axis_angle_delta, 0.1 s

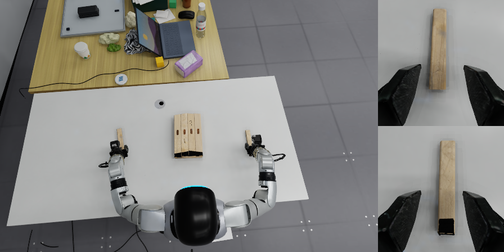R 327 -306 49, 62 2 -78, 2 -100 -2, 46. L 343 342 49, 70 12 -70, 19 -98 1, 47. Camera -15 14 1132, 39 -1 -92, -5 -100 -1

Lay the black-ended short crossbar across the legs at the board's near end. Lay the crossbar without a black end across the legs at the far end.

right position: 1.4 -0.7 -2.2; rotation: -0.20 0.96 -0.22 2.6; gripper: 4.6
left position: 1.3 0.9 -2.0; rotation: -0.08 1.00 -0.01 2.6; gripper: 4.7
